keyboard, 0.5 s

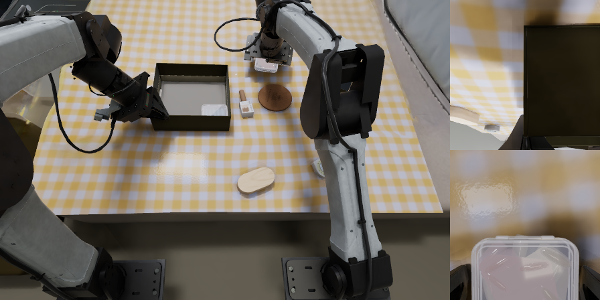R 130 537 548, 8 91 42, 99 -1 -17, 85. L -143 467 297, 53 84 -3, -4 6 100, 2. Camera 551, 0 91 41, 100 0 0

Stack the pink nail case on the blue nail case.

R> r2 w1 j1 x26 L> x2
